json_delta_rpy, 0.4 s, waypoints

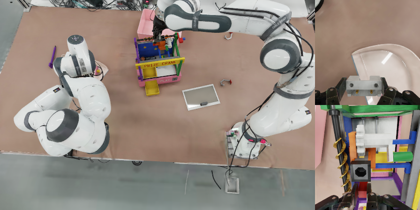R 449 58 304, -4 26 -97, -98 -20 -1, 16. L 287 482 117, -5 21 -98, 72 69 11, 60. Camera -207 10 1090, 32 1 -95, 5 -100 1

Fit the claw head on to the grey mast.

{"right": {"position": {"x": -8.1, "y": -2.3, "z": 1.0}, "rotation": {"roll": 0.0, "pitch": 1.5, "yaw": -0.9}, "grip": 0.00}, "left": {"position": {"x": -23.0, "y": -42.0, "z": 37.0}, "rotation": {"roll": 11.1, "pitch": -2.4, "yaw": -9.9}, "grip": 0.25}}
